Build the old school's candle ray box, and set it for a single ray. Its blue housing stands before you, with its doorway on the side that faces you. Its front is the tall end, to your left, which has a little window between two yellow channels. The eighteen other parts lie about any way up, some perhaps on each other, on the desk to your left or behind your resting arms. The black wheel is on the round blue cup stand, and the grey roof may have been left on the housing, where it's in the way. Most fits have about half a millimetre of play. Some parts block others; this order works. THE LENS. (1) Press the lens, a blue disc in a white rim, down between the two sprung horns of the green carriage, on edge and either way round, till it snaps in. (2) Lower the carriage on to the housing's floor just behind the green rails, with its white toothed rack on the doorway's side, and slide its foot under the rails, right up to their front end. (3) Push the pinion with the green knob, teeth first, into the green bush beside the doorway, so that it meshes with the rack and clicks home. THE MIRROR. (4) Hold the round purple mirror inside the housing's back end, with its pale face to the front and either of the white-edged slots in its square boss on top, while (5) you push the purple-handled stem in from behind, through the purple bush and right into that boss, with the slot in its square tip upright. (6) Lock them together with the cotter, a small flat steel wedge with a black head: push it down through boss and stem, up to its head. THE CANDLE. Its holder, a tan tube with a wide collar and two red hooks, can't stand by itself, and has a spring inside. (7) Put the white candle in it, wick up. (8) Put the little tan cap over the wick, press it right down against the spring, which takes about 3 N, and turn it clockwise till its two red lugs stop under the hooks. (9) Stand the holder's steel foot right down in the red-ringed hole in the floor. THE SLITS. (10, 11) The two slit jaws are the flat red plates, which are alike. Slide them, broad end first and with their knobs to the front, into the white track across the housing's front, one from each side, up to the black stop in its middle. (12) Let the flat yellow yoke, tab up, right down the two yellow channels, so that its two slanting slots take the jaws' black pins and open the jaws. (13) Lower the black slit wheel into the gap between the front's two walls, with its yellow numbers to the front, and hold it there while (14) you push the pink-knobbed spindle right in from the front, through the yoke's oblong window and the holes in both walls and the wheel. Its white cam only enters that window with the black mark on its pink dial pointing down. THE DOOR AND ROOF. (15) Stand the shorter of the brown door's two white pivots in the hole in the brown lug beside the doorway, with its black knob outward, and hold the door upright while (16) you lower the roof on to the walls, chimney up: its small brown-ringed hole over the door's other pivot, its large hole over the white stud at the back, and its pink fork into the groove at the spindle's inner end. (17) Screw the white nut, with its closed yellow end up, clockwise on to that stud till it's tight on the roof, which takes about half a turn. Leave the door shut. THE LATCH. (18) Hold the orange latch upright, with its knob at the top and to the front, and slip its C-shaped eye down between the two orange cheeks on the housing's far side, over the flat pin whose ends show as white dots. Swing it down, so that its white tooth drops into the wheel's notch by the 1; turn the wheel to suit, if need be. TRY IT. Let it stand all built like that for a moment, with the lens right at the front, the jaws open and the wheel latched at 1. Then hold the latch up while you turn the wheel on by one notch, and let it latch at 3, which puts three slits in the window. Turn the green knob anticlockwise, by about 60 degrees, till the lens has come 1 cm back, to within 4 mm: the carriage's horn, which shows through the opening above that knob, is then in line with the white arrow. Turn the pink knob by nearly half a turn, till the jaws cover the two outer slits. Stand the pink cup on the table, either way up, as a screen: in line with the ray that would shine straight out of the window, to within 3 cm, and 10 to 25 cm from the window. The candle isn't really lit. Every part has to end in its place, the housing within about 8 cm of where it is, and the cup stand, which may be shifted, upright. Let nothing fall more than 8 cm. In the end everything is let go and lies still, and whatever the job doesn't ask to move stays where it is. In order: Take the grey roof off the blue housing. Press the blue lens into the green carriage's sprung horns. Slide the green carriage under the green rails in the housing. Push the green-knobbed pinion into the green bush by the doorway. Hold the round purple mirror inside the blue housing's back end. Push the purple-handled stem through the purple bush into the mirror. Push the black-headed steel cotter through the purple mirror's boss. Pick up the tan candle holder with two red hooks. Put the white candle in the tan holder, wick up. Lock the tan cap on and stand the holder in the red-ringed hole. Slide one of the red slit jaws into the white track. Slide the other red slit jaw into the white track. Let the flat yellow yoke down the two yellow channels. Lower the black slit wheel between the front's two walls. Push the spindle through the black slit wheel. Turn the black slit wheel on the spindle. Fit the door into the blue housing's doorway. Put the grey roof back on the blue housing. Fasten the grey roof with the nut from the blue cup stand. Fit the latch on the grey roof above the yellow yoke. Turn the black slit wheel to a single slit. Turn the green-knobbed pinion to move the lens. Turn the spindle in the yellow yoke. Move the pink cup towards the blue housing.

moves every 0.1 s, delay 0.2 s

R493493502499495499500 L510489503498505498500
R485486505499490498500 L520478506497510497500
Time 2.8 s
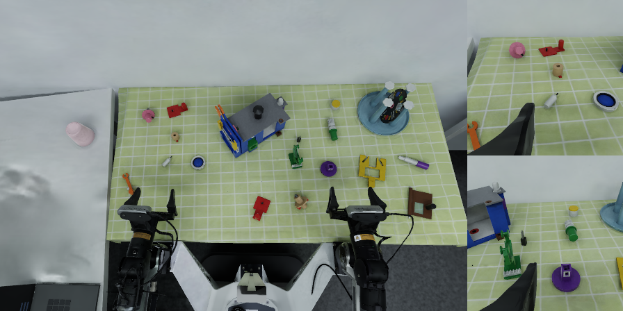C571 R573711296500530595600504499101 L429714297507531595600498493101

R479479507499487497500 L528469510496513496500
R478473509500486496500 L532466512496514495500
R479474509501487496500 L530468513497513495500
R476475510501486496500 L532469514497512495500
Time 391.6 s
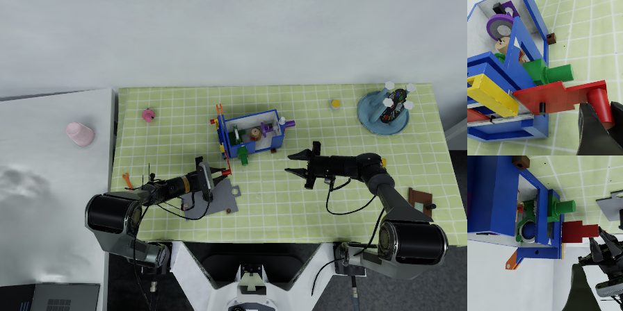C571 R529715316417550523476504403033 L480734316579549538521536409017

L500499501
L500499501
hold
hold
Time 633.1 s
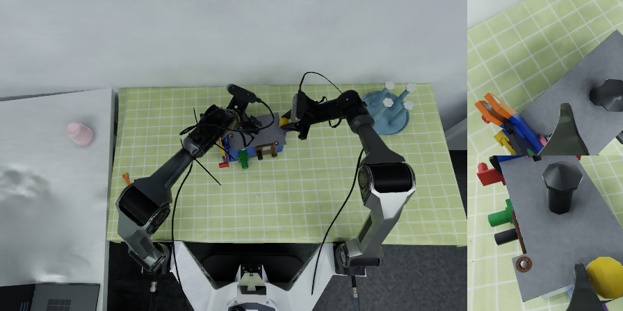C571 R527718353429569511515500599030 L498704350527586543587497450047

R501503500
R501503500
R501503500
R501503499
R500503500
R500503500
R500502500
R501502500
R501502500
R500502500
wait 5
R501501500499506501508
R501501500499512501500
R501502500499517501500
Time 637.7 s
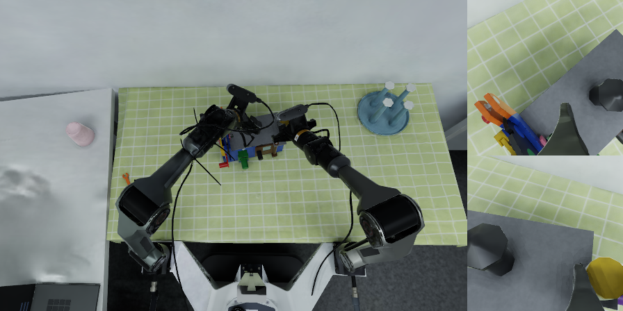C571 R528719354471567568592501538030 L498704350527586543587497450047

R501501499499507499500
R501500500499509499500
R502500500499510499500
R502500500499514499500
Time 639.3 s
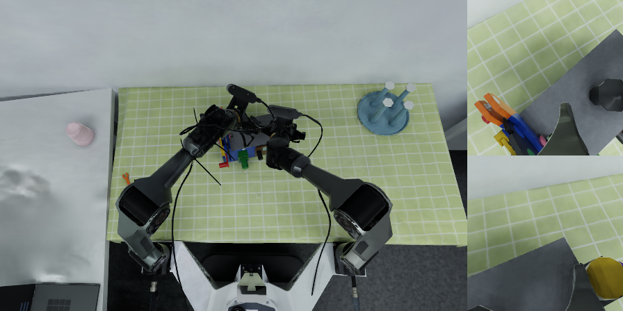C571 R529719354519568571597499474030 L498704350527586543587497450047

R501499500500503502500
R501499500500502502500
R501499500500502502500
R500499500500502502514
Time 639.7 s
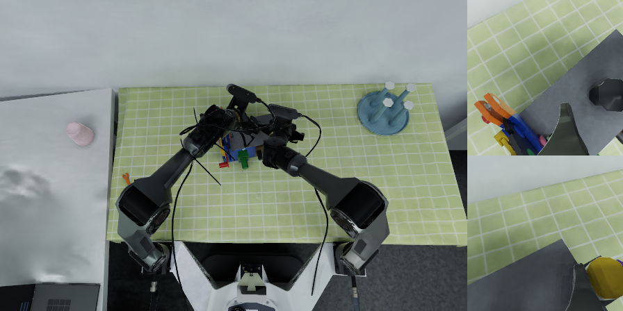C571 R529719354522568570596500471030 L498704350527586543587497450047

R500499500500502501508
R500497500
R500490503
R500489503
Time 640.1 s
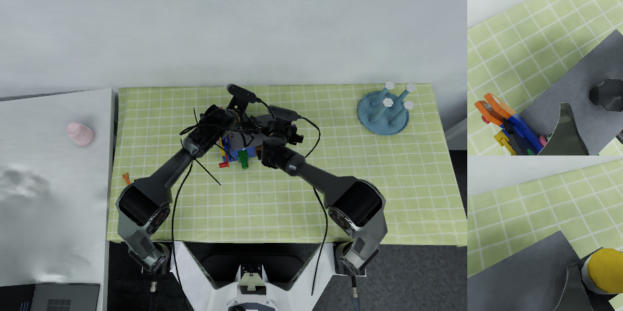C571 R529722353522571567595500468039 L498704350527586543587497450047

R500490503
R500491502
R500493502502491500500
R500496501501483500500
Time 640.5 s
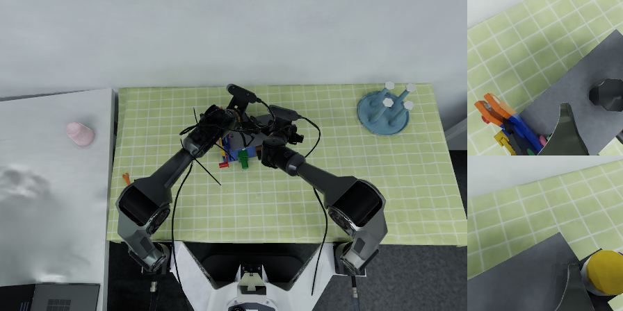C571 R529721354523570568595500468038 L498704350527586543587497450047

R498501500500477500500
R499505500499475499500
R499505499499475499500
R499504499500475499500
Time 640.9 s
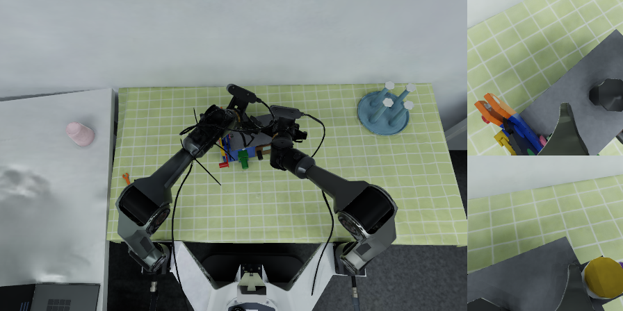C571 R529718354510569572599502484038 L498704350527586543587497450047

R498504499500475499500
R497504498500474499500
R497504498500478499500
R497504497500482500500
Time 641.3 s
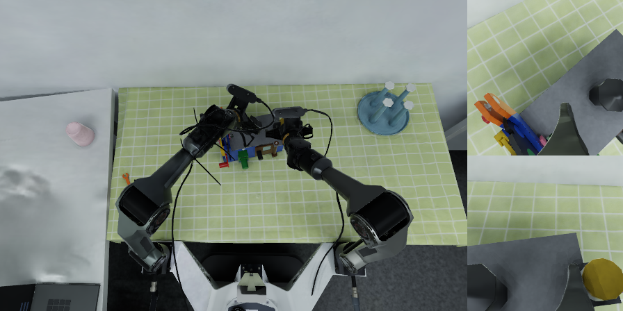C571 R529718354492568573599501510038 L498704350527586543587497450047

R498503497499487501500
R499503498499489501500
R499502499500492501500
R499502499500493501500
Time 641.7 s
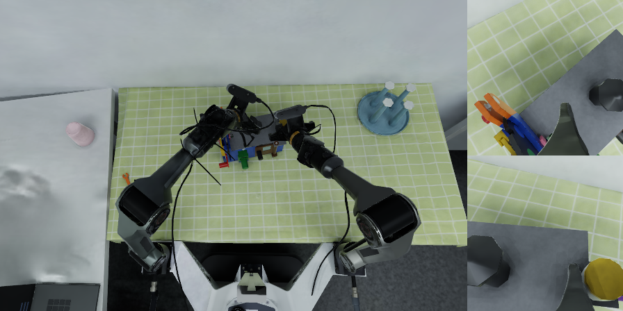C571 R528719354479569570596499530038 L498704350527586543587497450047

R500502499500494501500
R500501500500495501500
R501501500500495502500
R502500501501496502500
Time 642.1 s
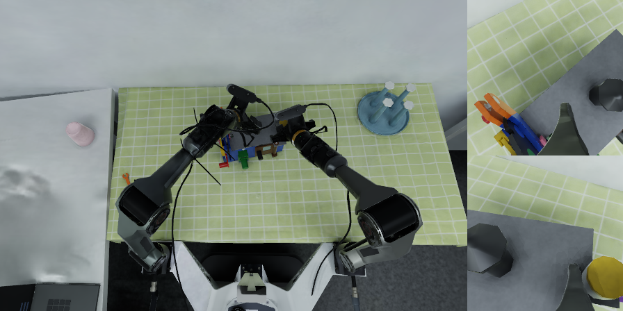C571 R528719354474569567593499537038 L498704350527586543587497450047

R502500501501496502500
R503500501501496502500
R503500502501496501500
R504501501501495501500
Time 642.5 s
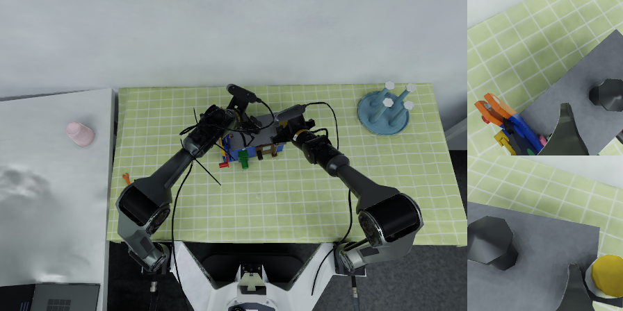C571 R527719353470570565591500542038 L498704350527586543587497450047

R504502500500495501500
R504502500500494500500
R504503500500492500500
R503503500500489500500
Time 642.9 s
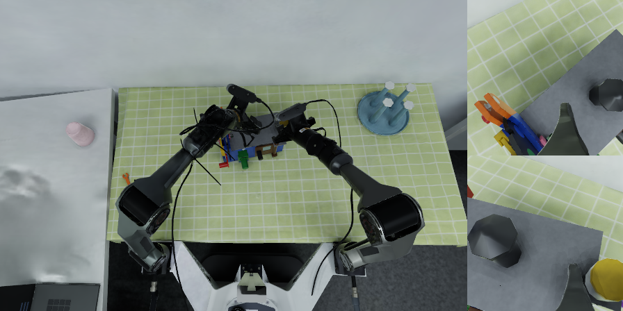C571 R527719354465569563588501548038 L498704350527586543587497450047

R502502500501485500500
R502503501500481500500
R501503502500479500500
R501503502500477500500
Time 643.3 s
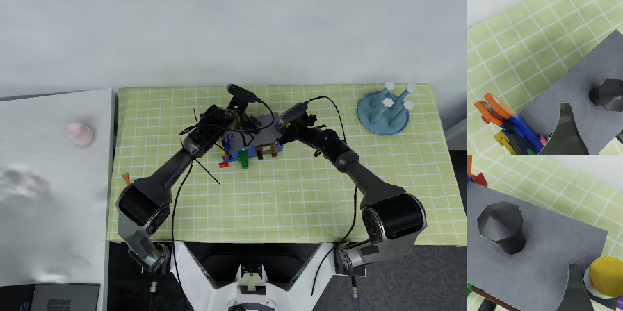C571 R527718353456568558580500560038 L498704350527586543587497450047

R500503501500477500500
R501503500500477499500
R501504500500477499500
R501504499500476499500
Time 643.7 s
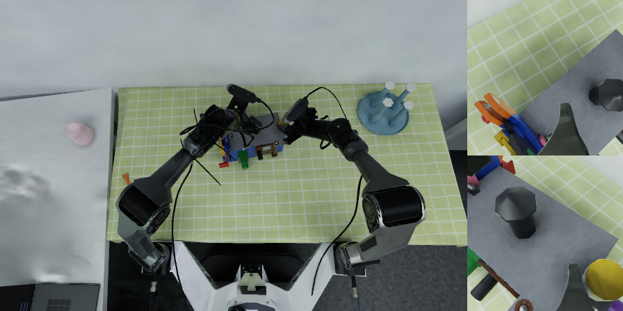C571 R527718354442568545562500579038 L498704350527586543587497450047

R501504499500476500500
R502503499500476500500
R502503499500477500500
R502503499500477500500
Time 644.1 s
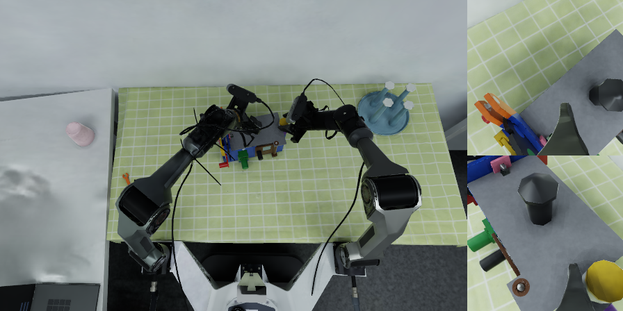C571 R527718353433568528538499593038 L498704350527586543587497450047

R502504499499485500495
R502504500499492500495
R502504501499498500495
R502504502499500501495
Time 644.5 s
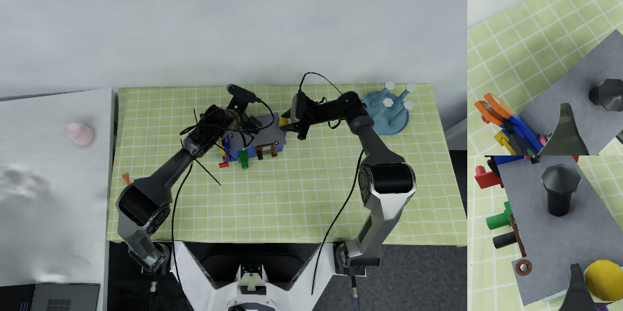C571 R527718353428569512516499599035 L498704350527586543587497450047

R501503502499501501495
R501503501499501501495
R501503501499501501495
R501503501499501501495
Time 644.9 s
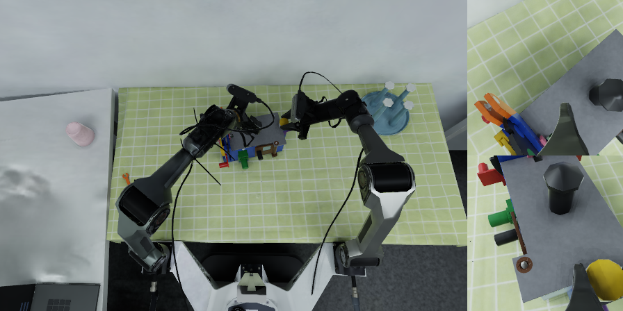C571 R527718353429569511514499599030 L498704350527586543587497450047

R501503501500501501508
R501503501
R501503501
R501503501
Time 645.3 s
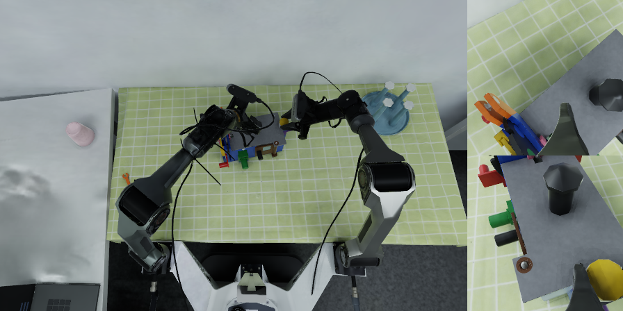C571 R527718353428568511514500599030 L498704350527586543587497450047

R501503501
R501502500
R500502500
R500502500
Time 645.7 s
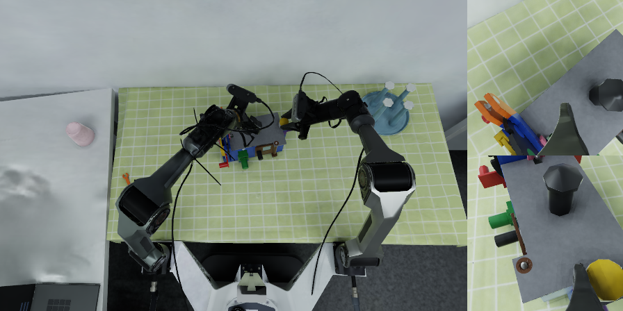C571 R527718353427568511514500599030 L498704350527586543587497450047

R500502499
hold
hold
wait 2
R500502500499505499500
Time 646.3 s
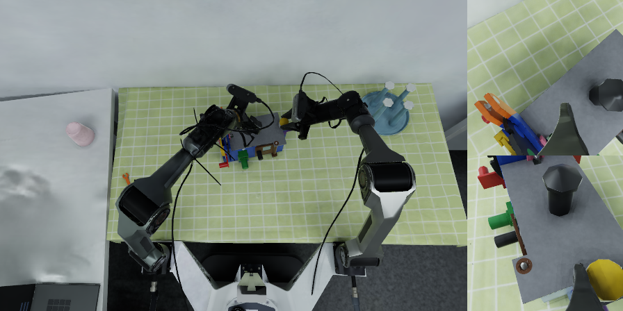C571 R527718353427568511515500599030 L498704350527586543587497450047

R499503500499511499500
R500503501499517500500
R500503501499520500500
R501503501499521500500
R501503501499522500500
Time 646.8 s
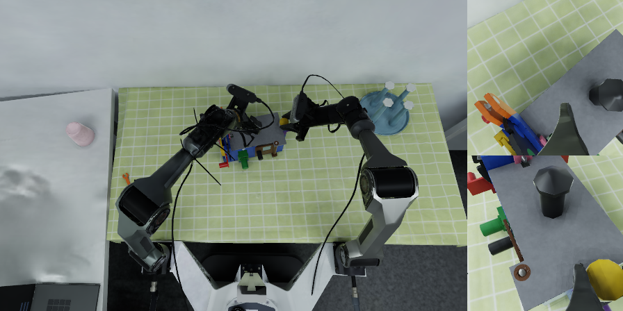C571 R527718353429568521527499596030 L498704350527586543587497450047

R501503501499522500500
R501504501499522500500
R501504501499521501500
R502504501498521501500
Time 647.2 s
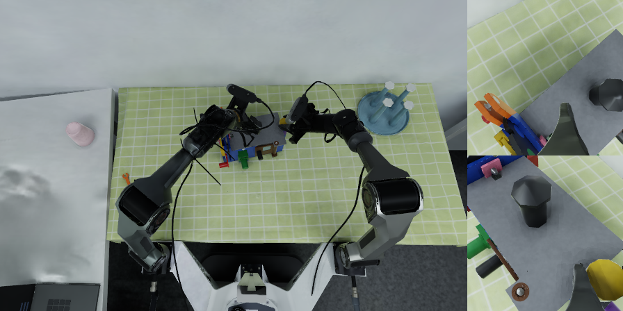C571 R527718354437568537550499586030 L498704350527586543587497450047

R502503501498521501500
R502504500498522500500
R502503500499522500500
R502503500499522501500
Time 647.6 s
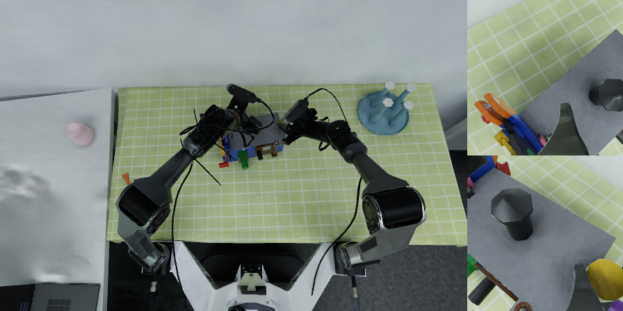C571 R527718354447568551569500572030 L498704350527586543587497450047

R501503500499518501500
R500503499498515501500
R500503499498511501500
R500503499499509501500
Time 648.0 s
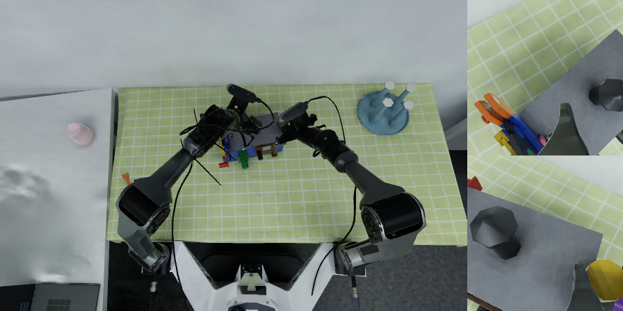C571 R528718354460568562584499554030 L498704350527586543587497450047

R500503499499507501500
R499503498498506502500
R499502498498505502500
R499502498498505502500
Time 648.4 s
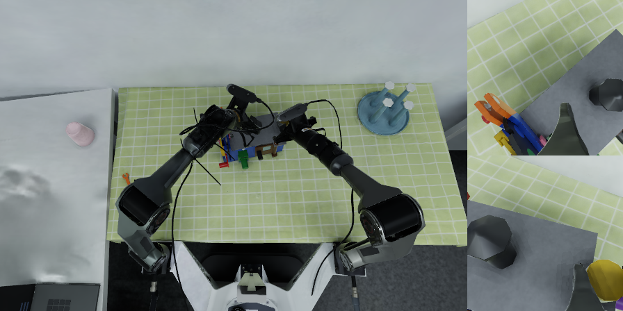C571 R528718354467567566589499546030 L498704350527586543587497450047

R499503498497505502500
R499503498497505502500
R499503498497505502500
R499503497496505502500
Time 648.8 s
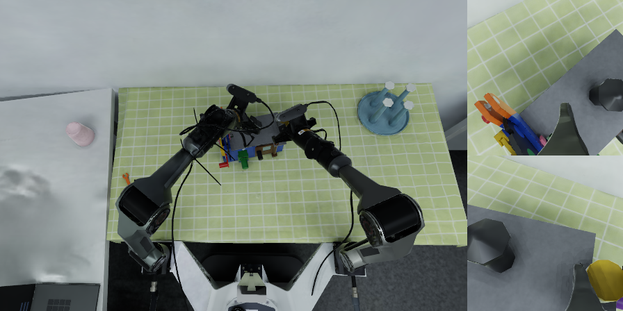C571 R528718354469567568590498543030 L498704350527586543587497450047

R499504497496506502500
R499504497496507502500
R499504497496507501500
R500503497497508500500
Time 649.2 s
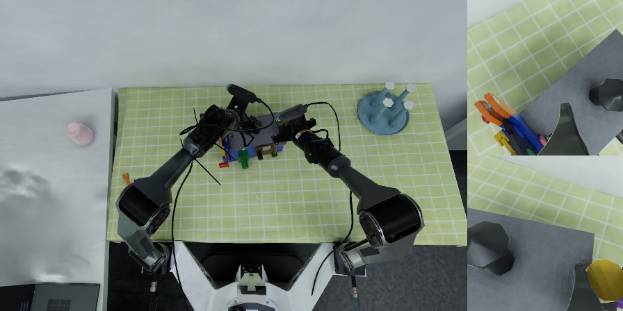C571 R528718354470566568591499541030 L498704350527586543587497450047

R501503498497507499500
R501503499498505499500
R501502499498504499500
R500502499498503499500
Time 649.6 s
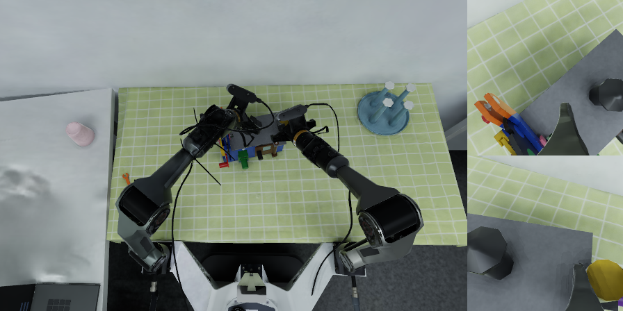C571 R528718354473567569593500537030 L498704350527586543587497450047

R500502499498502500500
R500502499
R500502499
R500502499
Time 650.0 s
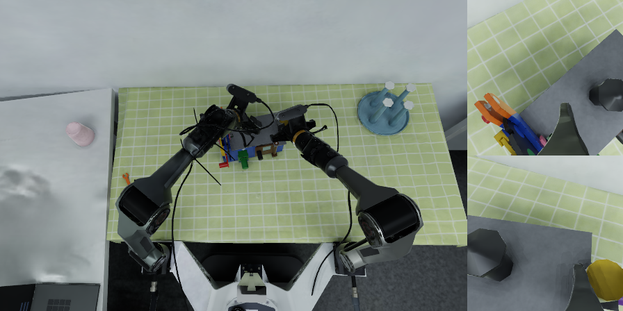C571 R528718354474567569594501535030 L498704350527586543587497450047

R500502499
R500502499
hold
hold
